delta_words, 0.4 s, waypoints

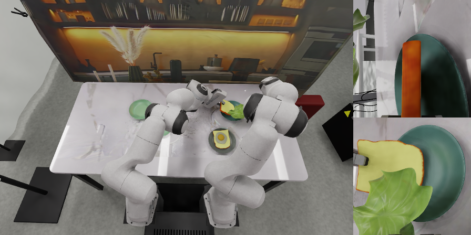R 458 1054 708, -60 79 12, 80 60 3, 8. L 294 1109 802, 84 49 -25, -47 87 12, 14. Camera 1183, -2 85 53, 100 2 0

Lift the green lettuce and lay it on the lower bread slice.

R right 0 tipaway 0 close 2 L left 1 down 5 away 3 tipaway 1 tipleft 1 open 1
